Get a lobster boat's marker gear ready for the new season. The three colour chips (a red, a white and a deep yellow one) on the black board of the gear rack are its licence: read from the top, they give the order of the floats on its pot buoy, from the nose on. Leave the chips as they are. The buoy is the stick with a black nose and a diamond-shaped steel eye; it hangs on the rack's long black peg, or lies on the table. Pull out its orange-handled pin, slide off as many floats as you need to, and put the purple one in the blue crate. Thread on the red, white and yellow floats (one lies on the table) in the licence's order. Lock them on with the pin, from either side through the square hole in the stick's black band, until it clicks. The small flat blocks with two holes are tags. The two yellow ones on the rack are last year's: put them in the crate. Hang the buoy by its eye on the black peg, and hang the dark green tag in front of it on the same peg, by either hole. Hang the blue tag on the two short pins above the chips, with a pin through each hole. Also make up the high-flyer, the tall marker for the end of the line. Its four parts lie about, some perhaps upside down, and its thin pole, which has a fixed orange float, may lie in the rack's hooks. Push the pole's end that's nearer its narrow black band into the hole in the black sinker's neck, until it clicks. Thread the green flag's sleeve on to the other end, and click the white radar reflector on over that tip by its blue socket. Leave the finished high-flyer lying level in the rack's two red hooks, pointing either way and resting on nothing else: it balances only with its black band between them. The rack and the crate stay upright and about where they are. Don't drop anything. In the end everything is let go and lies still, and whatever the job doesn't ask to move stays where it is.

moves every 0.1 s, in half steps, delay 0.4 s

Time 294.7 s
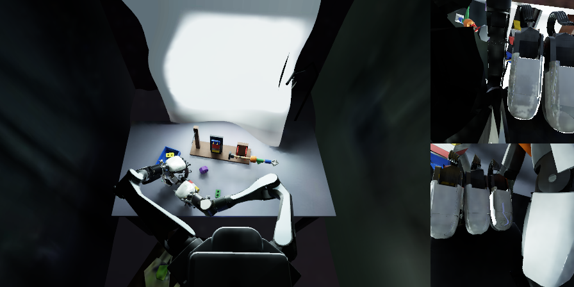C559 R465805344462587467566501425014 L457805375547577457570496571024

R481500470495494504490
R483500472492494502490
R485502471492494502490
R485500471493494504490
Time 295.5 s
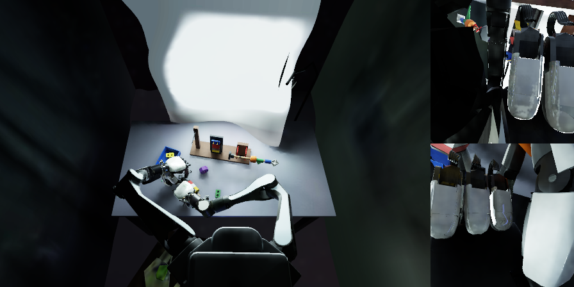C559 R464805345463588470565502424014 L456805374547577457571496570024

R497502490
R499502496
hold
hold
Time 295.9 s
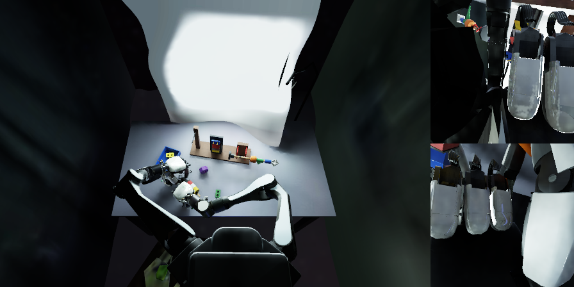C559 R462805343462587468566501425014 L456805374547577457571496571024

R508498498502498499490
R516498499501494498490
R515500500
R515502508
R514502511
R515502510
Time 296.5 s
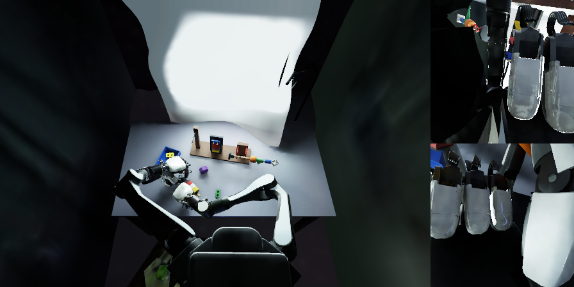C559 R462804342463587467568501426014 L456805374547577457571496571024

R515502510
R514502513
R514502513
R512500511
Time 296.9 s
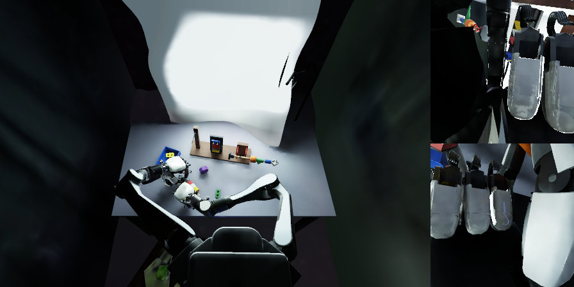C559 R464804342464587467569501427014 L456805374547577457571496571024

R509500510
R509502510
R507502510
R507502510
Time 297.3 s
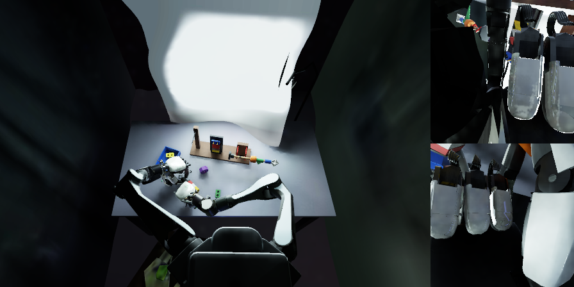C559 R466804343464587465570500428014 L457805374547577457571496571024

R507500508
R506500505
R504500505
R504500505
R504500505
R503502503
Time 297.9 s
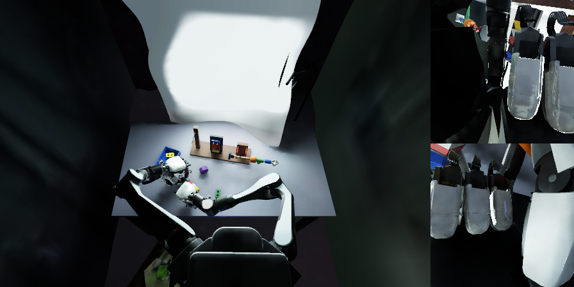C559 R466804343464586465570500428014 L457805374547577457570496571024

R501502504
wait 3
R495500497
R490500493
R486500487
R488500487
R485500484
R481498478
R478498475
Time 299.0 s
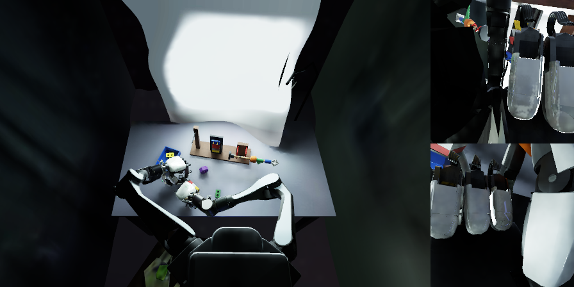C559 R466804343464587467569500427014 L457805374547577457570496571024

R480498475497496503490
R480498475497494503490
R483498478497494503490
R486498479497496503490
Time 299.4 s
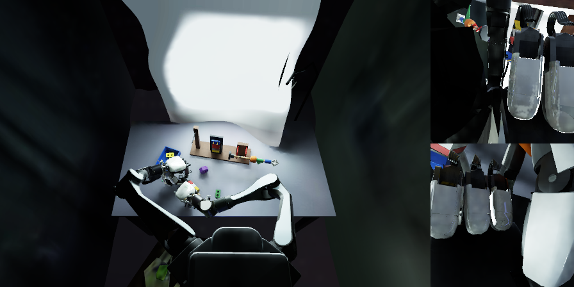C559 R466805343464588468568501426014 L457805374547577457571496571024

R488498481495496504490
R488498479495494504490
R491498484497496503490
R493500490
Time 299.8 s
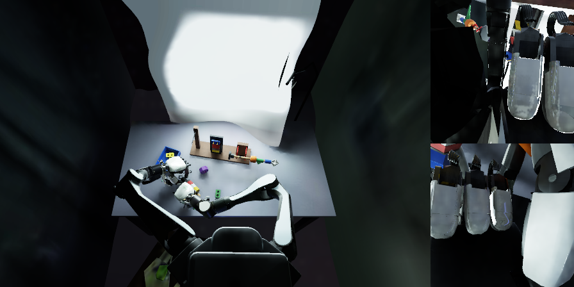C559 R465804343465588469568501426014 L457805374547577457571496570024

R496500495
R499500496
hold
hold
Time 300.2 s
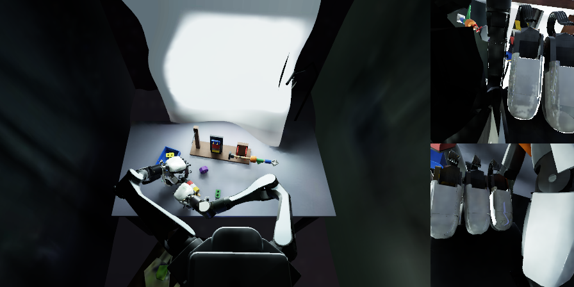C559 R464805342464588468568501427014 L457805374547577457571496571024

R497498503
R494498508502498499490
R501498512
R508498514
R508498512
R508498514
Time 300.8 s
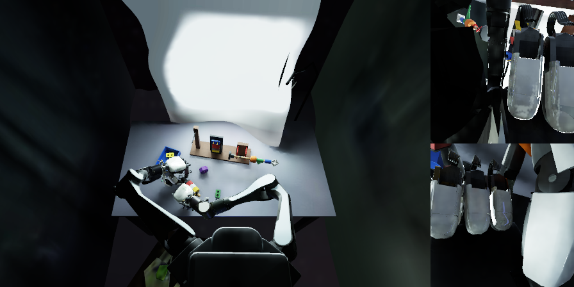C559 R463805341464587467569501427014 L457805374547577457571496571024

R508498512
R510498514
R511498516
R510498514
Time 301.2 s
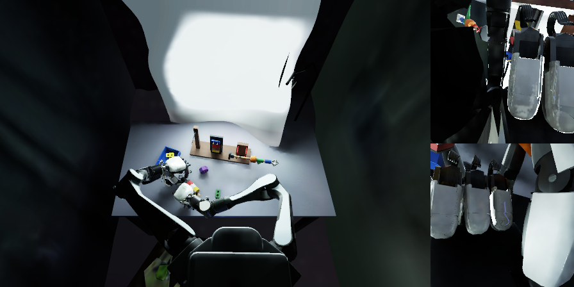C559 R464805342465587467570501428014 L457805374547577457571496571024

R510498514
R510498512
R508498512
R508498512
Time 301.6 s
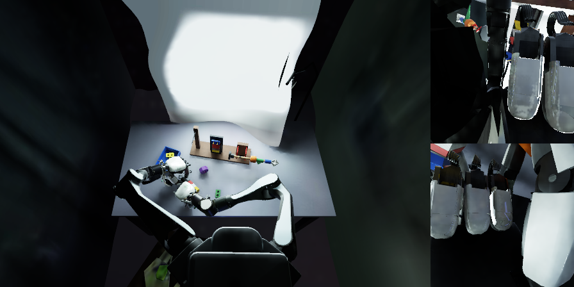C559 R465805343465587466570500428014 L457805374547577457571496571024

R506498513
R506498513
R505498511
R505498509
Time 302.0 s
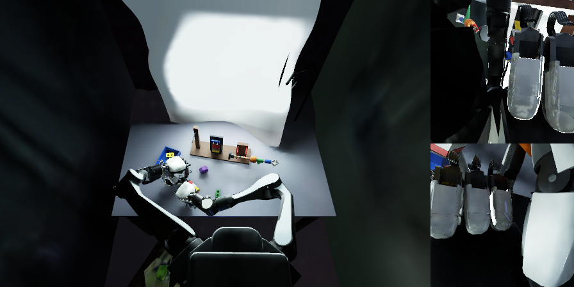C559 R466805343464587465570500429014 L457805374547577457570496571024

R504498507
R504498507
R502500506
R502500506
R502500506
R501500504
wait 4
R494500495
R489500491
R486500487
R488500487
R487500483
R483500478
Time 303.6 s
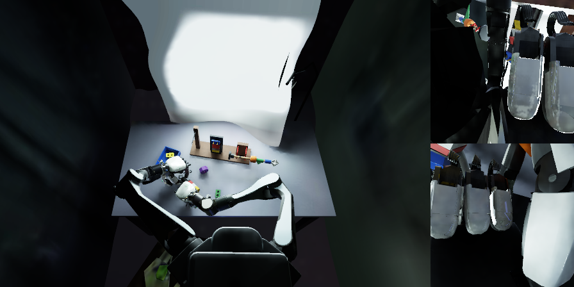C559 R466804344465587466570500428014 L457805374548577457570496571024

R480500475
R480500473495496504490
R484500473495496504490
R486500475495496504490
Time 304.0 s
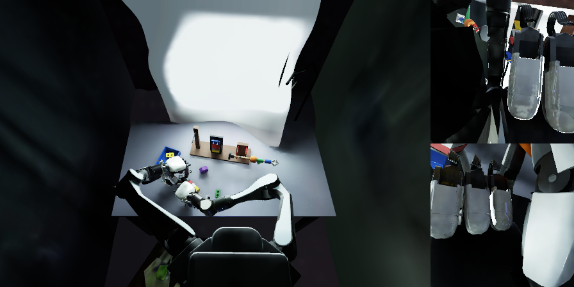C559 R465805344465588468568501427014 L457805374547577457571496571024

R486500475494496502490
R486502473494494502490
R486500475493494504490
R490500480495496504490
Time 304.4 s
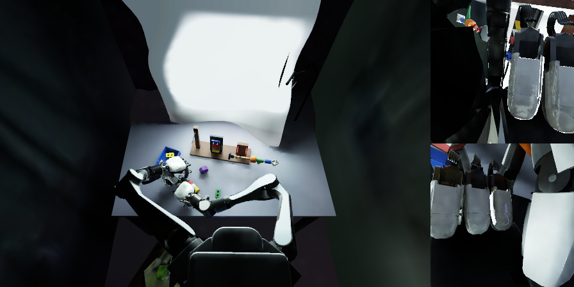C559 R465804344465589470568502426014 L457805374547577457571496570024

R497502488
R498502494
R499500496
hold
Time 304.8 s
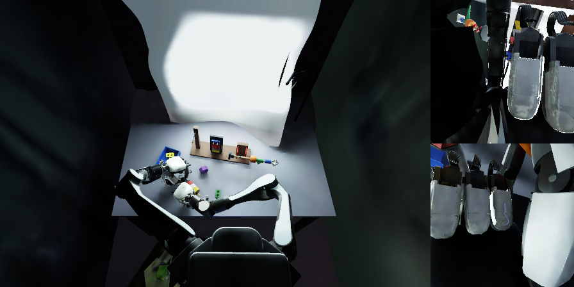C559 R463804343465588469568502427014 L457805374547577457571496571024

hold
R503500497501500498490
R507498496503498495490
R511496501
R513498509
R512500511
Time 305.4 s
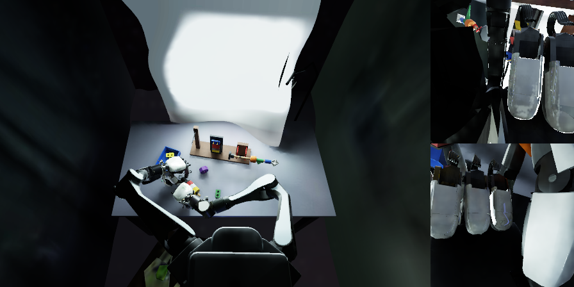C559 R463804342465588468569501428014 L457805374547577457571496571024

R512500513
R510498512
R510498512
R512498513
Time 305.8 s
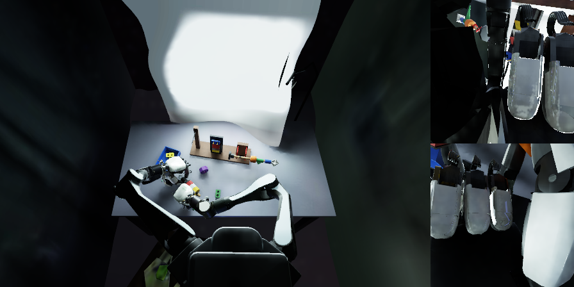C559 R464804342466588468570500429014 L457805374547577457571496571024

R513498515
R513498517
R511498518
R511500516
